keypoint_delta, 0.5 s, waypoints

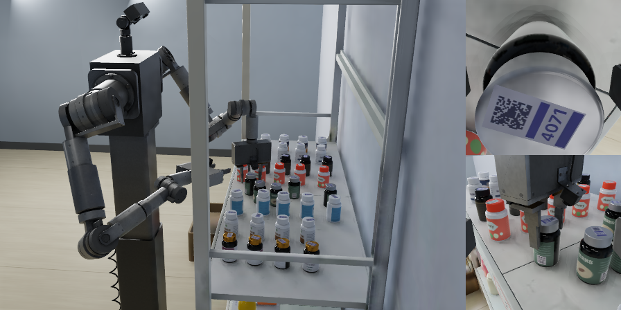R -47 701 1772, 62 12 78, 78 1 -62, 67. L 73 801 1912, -1 100 0, -96 -1 -30, 68. Camera 867, 0 34 94, 100 0 0

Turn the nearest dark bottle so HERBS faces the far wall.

R500501500504498497496498503 L500508500532501512470500493
